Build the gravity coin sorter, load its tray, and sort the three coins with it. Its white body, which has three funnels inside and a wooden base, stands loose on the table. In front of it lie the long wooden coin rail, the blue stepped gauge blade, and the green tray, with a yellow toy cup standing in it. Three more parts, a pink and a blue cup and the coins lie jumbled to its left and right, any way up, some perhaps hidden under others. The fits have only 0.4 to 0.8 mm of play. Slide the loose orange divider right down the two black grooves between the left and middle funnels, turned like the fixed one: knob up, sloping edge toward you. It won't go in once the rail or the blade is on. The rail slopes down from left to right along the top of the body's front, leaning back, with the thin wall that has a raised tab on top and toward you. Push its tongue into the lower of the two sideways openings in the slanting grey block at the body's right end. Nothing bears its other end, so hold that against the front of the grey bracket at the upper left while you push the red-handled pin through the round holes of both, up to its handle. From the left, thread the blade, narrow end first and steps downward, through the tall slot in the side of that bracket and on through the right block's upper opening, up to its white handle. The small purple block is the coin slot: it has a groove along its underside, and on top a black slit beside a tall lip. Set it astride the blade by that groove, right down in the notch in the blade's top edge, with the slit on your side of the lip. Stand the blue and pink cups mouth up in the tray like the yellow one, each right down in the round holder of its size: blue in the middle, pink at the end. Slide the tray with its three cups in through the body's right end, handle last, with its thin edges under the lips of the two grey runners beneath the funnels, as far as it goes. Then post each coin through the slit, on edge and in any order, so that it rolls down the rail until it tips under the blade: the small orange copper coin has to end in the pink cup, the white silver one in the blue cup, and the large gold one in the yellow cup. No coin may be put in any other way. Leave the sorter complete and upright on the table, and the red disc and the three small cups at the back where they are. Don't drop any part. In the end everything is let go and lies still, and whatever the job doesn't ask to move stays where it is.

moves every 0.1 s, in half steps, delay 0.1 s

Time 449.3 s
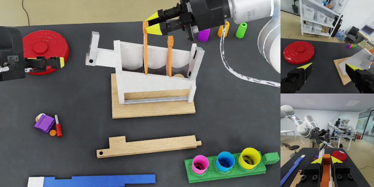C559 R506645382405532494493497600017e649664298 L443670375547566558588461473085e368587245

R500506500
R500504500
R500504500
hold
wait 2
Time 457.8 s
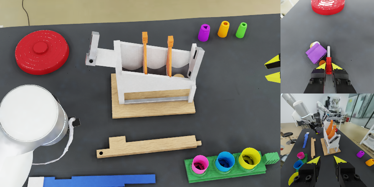C559 R578659359422561514517500598031e698651248 L444713345490594533596500528013e429565259

L500500500500500500493
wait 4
L500480498
L500460498
L510418503499498490490
L516390503495496484490
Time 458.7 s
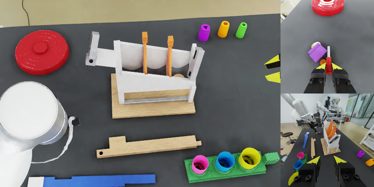C559 R578659359422561514517500598031e698651248 L444709344491595531596500528013e427562255

L528364508494496474490
L540352509490496467490
L541344515490494463490
L541342517492494463490
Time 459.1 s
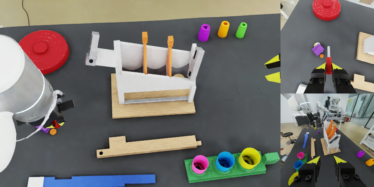C559 R578659359422561514517500598031e698651248 L448688342506598519594488532013e412556238

L539346515492496465490
L537348512492496465490
L535350514492496467490
L533354512492496467490
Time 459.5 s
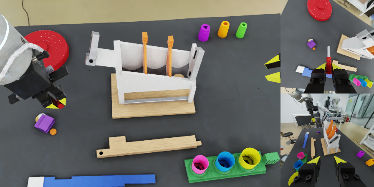C559 R578659359422561514517500598031e698651248 L455665342526596510588472537013e402555227

L529372512494496472490
L521392511493496478490
L514422507495498484490
L509440509499498488490
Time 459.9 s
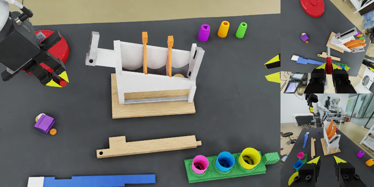C559 R578659359422561514517500598031e698651248 L462640342545589503580458543013e397556223

L504466504500498494490
L500484504
L500494500
L500494500
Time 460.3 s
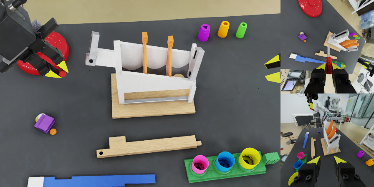C559 R578659359422561514517500598031e698650249 L463635343548588503578455544013e396556223

L500494500
L500496500
hold
R492502499500498500500e498500506
R466504492498494502500e493494518
R431508481498488502500e486486537
R396516469498480502500e474476554
R367524453498474500500e465466570
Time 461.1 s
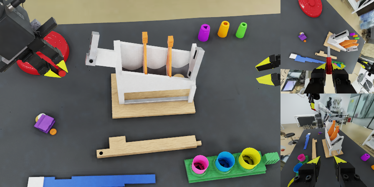C559 R570660357421560509513501599031e696649253 L463634343548587503578455544013e396556222

R350534440496472498500e455456581
R340542427494470498500e444446589
R341554417494468494500e434436592
R349564412495470492500e424426591
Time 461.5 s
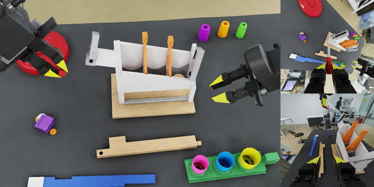C559 R542666346420559493495505600031e687640267 L463634343548587503578455544013e396556222

R362572411495472490500e414416587
R381582412495476486500e407408578
R405586424497482482500e401402568
R428586435499486480500e398398554
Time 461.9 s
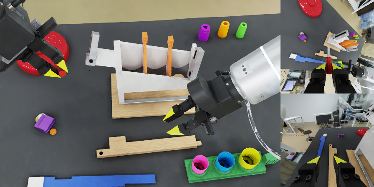C559 R516679330425562478480510597031e671625283 L463634343548587503578455544013e396556222

R449584453501490480500e397396541
R470578474505494478500e398398527
R488568493509498479500e401400514
R503554510511504481500e408402502
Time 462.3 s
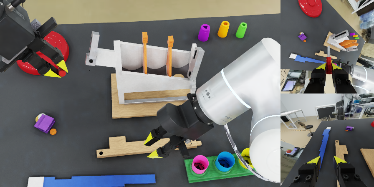C559 R507694323433570476477512597031e653607290 L463634343548587503578455544013e396556222

R515542523511506483500e414408492
R522530531513508483500e423418485
R525516540515510485500e433428480
R526508538513508489500e443438478
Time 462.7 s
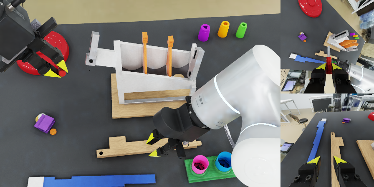C559 R509701328439578485484507598031e638591289 L463634343548587503578455544013e396556222

R524502534511508491500e455450479
R516496529510506495500e467464484
R511496517506502496500e481478489
R506498506e490490493
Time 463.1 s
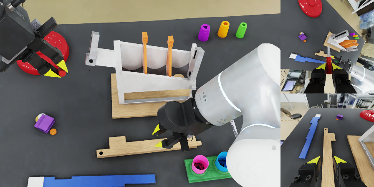C559 R513702334442581493489501599031e630582286 L463634343548587503578455544013e396556222

hold
hold
hold
hold
R498498500500500500524
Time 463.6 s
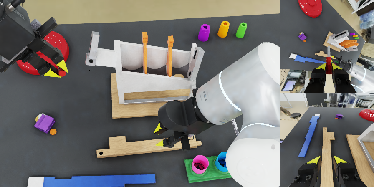C559 R514702335443582494489500599031e629581285 L463634343548587503578455544013e396556222

R500500500500500500524
R500500500500500500513
hold
hold
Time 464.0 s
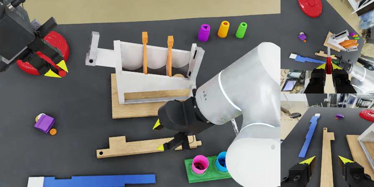C559 R514702335443582494489500599054e629581285 L463634343548587503578455544013e396556222

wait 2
R494516500
R492528499
R490534495
R494524496
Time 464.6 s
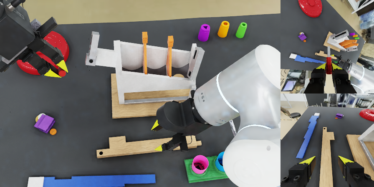C559 R513703335443582494489500599054e628582286 L463634343548587503578455544013e396556222

R496520498
R496518500
R496520500
R498518498
